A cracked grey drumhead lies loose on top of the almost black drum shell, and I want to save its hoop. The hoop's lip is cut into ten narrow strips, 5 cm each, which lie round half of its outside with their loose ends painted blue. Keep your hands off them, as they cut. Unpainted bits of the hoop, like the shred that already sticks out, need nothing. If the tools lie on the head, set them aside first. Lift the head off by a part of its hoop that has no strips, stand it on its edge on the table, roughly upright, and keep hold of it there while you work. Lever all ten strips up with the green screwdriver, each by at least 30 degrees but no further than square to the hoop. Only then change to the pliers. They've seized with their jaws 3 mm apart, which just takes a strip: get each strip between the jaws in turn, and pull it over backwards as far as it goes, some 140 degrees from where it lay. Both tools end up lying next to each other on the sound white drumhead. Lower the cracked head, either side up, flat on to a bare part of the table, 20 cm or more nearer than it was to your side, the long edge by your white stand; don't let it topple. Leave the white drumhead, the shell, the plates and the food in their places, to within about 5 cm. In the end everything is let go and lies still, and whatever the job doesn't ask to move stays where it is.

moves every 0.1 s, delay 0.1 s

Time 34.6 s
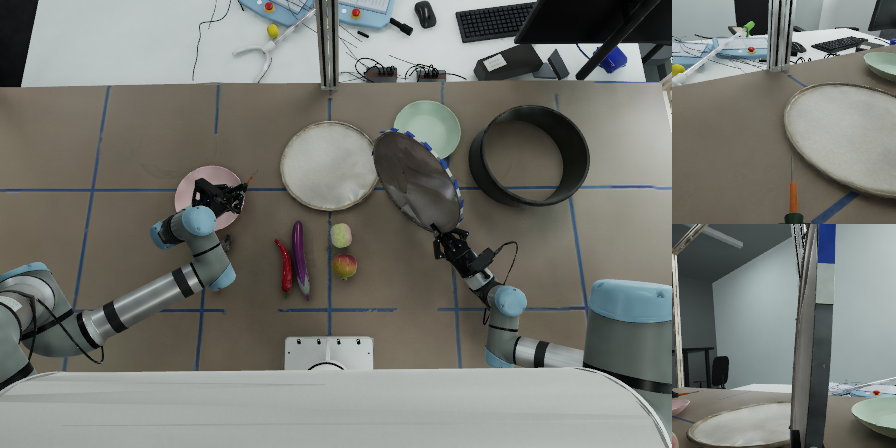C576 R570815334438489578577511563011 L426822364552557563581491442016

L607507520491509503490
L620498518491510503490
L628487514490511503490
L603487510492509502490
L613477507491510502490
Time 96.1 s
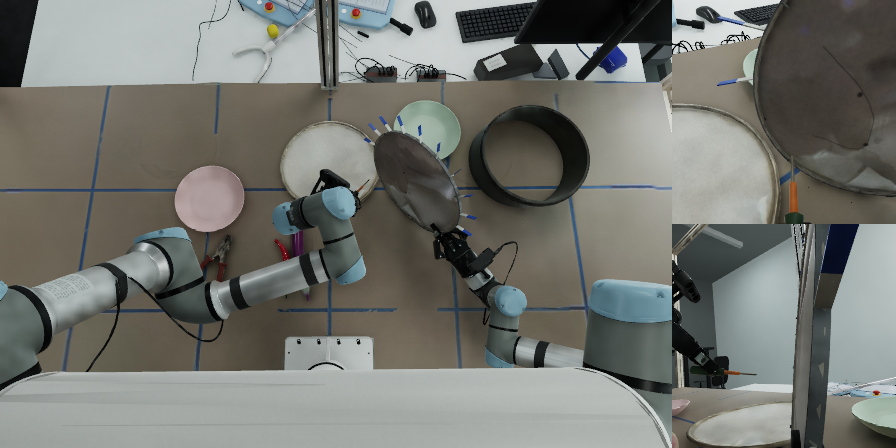C576 R570815334438489578577511563011 L509803351553572544577480439015

L437564582515504500490
L445553569513504500490
L431556575515504500490
L420556576515505500490
L410556577516505501490
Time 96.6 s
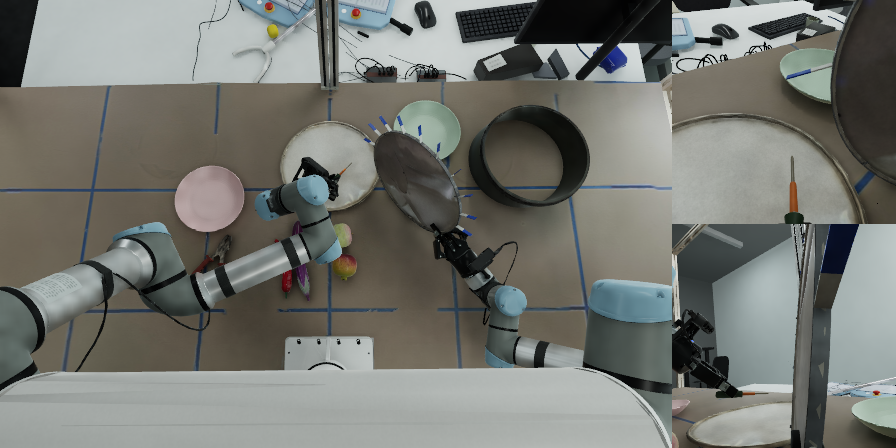C576 R570815334438489578577511563011 L494820373555566551574489434015

L427543560513504501490
L431537552511503501490
L446527538509502501490
L461518525506501501490
L475511516504501500490
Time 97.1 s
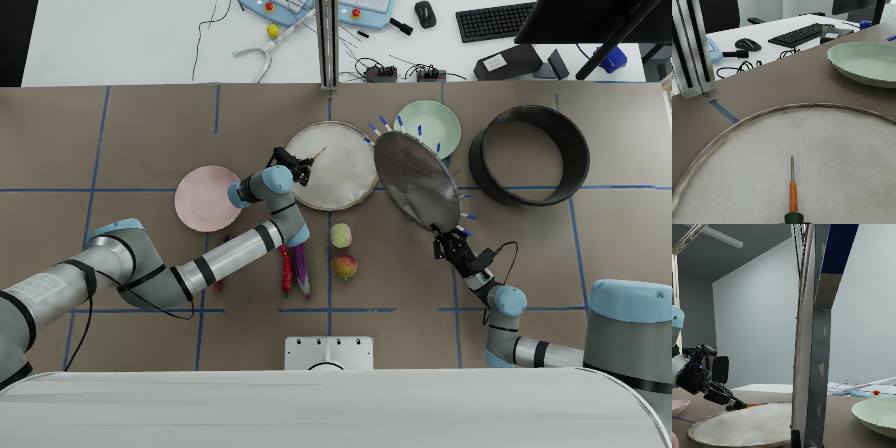C576 R570815334438489578577511563011 L473833390557559557572498430015

L486506508
L492504504
L496502502
L497502501
L498501501
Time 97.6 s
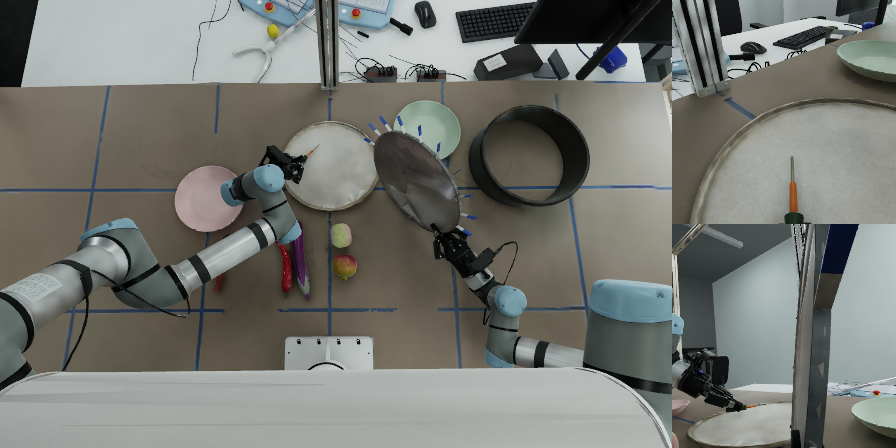C576 R570815334438489578577511563011 L468835393558557558571500430015

hold
hold
hold
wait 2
L501500499500500500540
L501500500500500500540
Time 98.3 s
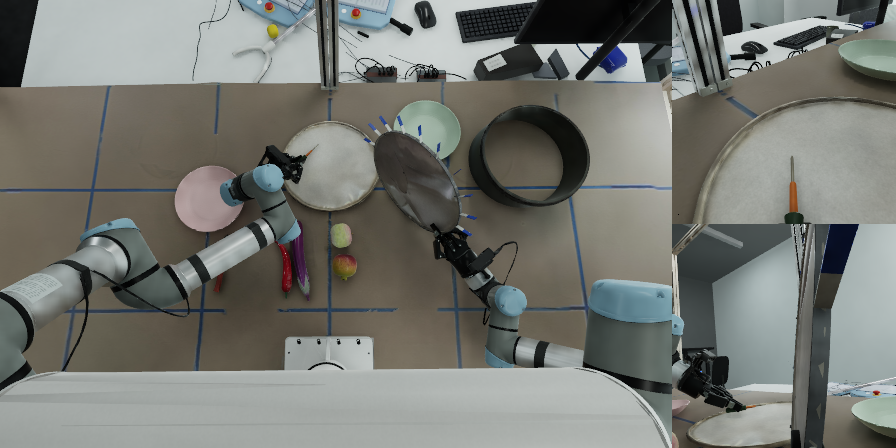C576 R570815334438489578577511563011 L467835394558557558571500430015

L501493500500500500540
L501487500500500500540
L501481500500500500529
L500478500500500500514
L499477500
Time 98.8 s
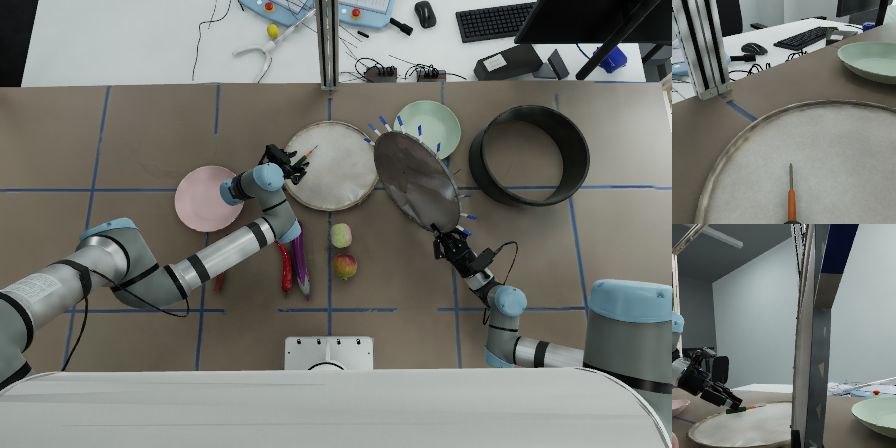C576 R570815334438489578577511563011 L468833393557557558571500430055

L500477500
L500482500
L500488500
L500493500
L499496500
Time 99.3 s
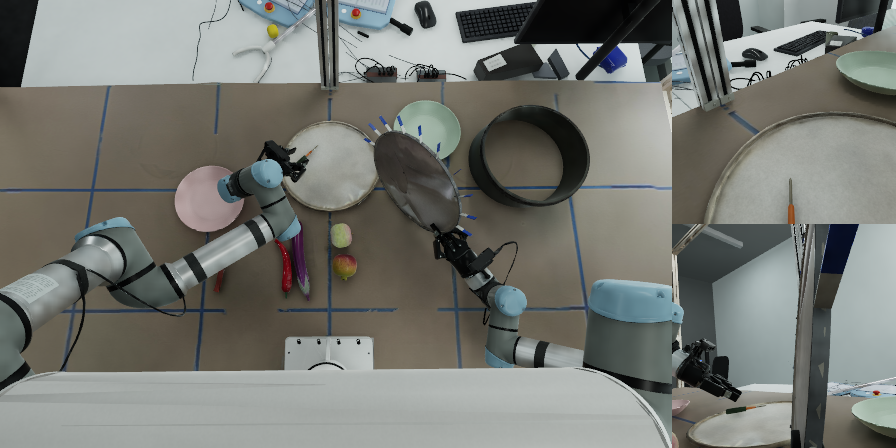C576 R570815334438489578577511563011 L468827393557557558571500430057

hold
hold
hold
hold
hold
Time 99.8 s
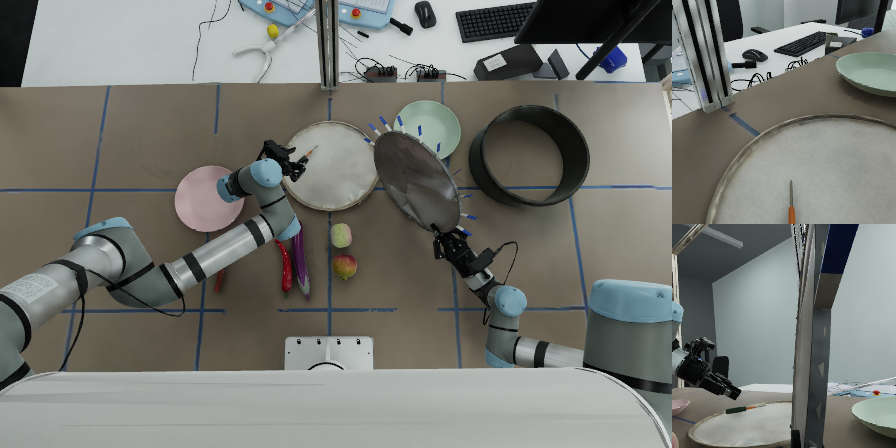C576 R570815334438489578577511563011 L468826393557557558571500430057

hold
L497503496500498500500
L486507484501494501500
L469512467502488501500
L449514445504483501500
L428509427506478502500
L411498414508475502500
L427494430507480502500
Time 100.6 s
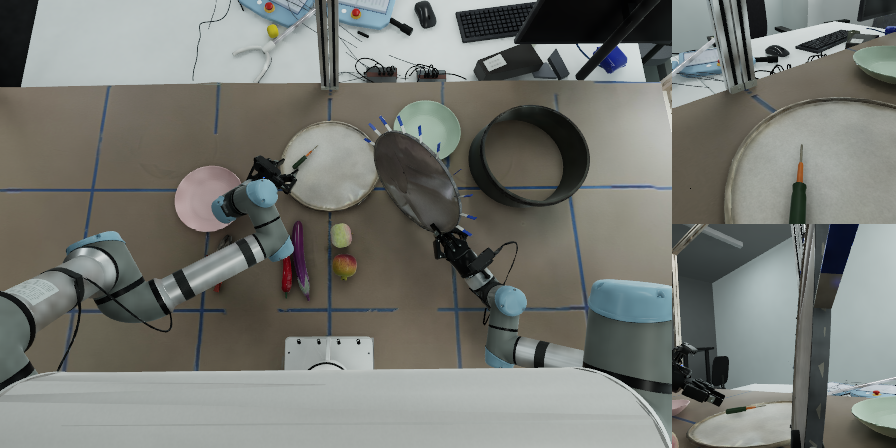C576 R570815334438489578577511563011 L456829383548556567580503440057

L421482428508480502500
L421472431509482502500
L423466435510483502500
L436467446508487501500
L456475463506491501500
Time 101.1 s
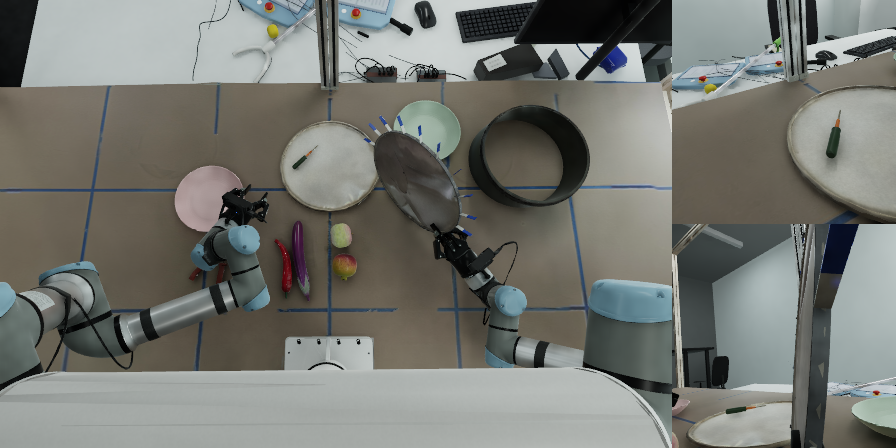C576 R570815334438489578577511563011 L432824361531550581591510459057

L474484477504495500500
L487491488502497500500
L494496493
L498498496
L500500498
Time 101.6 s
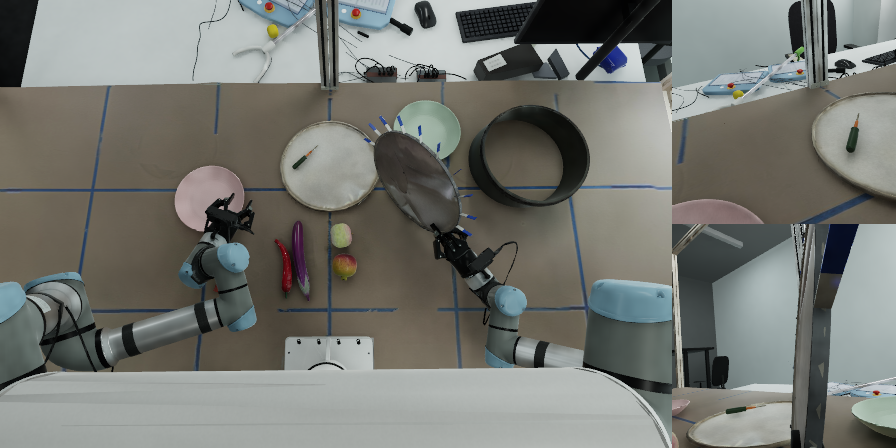C576 R570815334438489578577511563011 L423818354526547584593512465057

hold
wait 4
L496506486498501500500
L481518451495502499500
L461528406491503498500
L440529368487503497500
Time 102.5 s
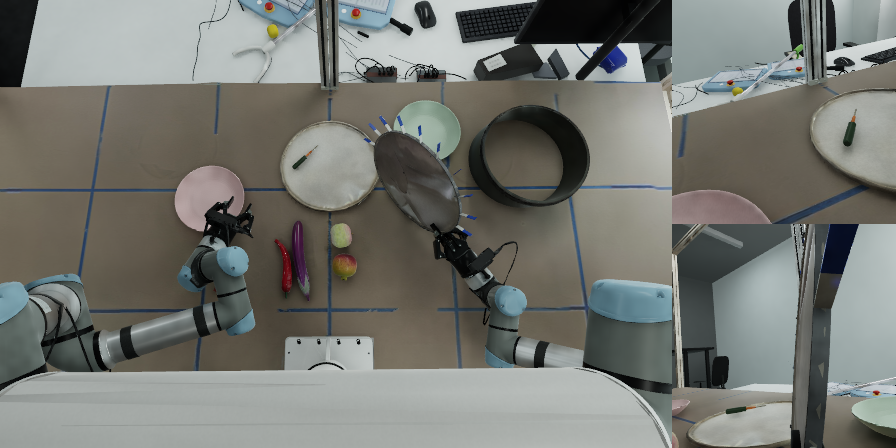C576 R570815334438489578577511563011 L422820349527548583593511464057

L447522387489503497500
L439511380487503497500
L440499390487503498500
L447493408489503498500
L461491435492502499500
